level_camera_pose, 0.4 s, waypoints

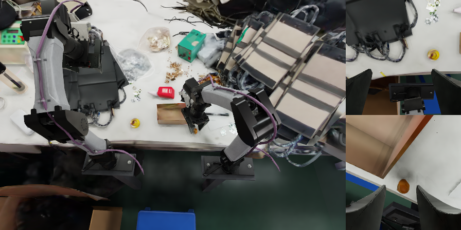R 90 809 356, -17 98 -8, 89 19 41, 43. L -324 538 486, 3 89 45, 100 -1 -6, 87. Camera 838, -1 88 47, 100 2 0
R523702339483598492589519541043 L419635372503589545600499494087

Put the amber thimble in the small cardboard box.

R523704340483598492589519542035
